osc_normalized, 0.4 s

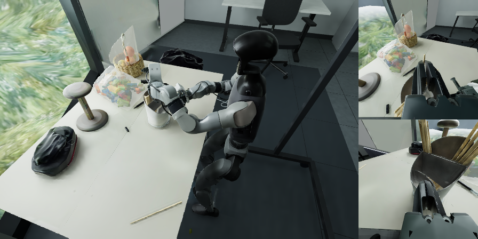R 346 1 118, 76 60 -23, 62 -78 0, 0. L 417 -27 249, 48 -82 -29, -87 -48 -7, 3. Camera 77 655 757, 21 -66 -72, -95 -30 0

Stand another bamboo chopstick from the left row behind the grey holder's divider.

[0.000, 0.000, 0.000, 0.000, 0.000, 0.000, 1.00, -0.007, -0.004, -0.082, 0.012, -0.008, -0.005, 0.65]
